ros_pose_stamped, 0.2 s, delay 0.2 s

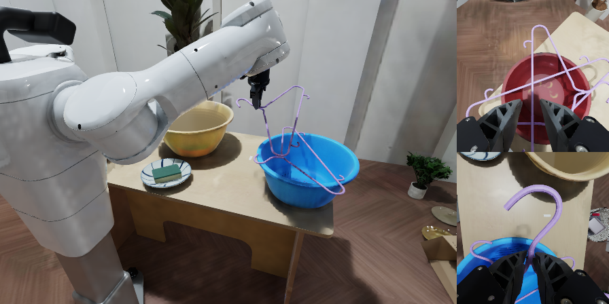R 559 -282 312, 19 6 -98, 98 4 19, 14. L 431 471 224, 29 31 -91, 72 -69 0, 24. Camera -286 -516 637, 79 33 -51, 38 -92 0
right_pose: {position: {x: 0.5591, y: -0.2824, z: 0.3122}, orientation: {x: 0.687, y: 0.720, z: 0.089, w: 0.048}}
right_gripper: {position: 0.0136}
left_pose: {position: {x: 0.4309, y: 0.4712, z: 0.2240}, orientation: {x: -0.898, y: -0.383, z: -0.197, w: 0.087}}
left_gripper: {position: 0.0236}

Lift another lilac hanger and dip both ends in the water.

right_pose: {position: {x: 0.5794, y: -0.2365, z: 0.3599}, orientation: {x: 0.697, y: 0.698, z: 0.153, w: 0.056}}
right_gripper: {position: 0.0000}
left_pose: {position: {x: 0.4316, y: 0.4709, z: 0.2252}, orientation: {x: -0.898, y: -0.383, z: -0.198, w: 0.086}}
left_gripper: {position: 0.0240}
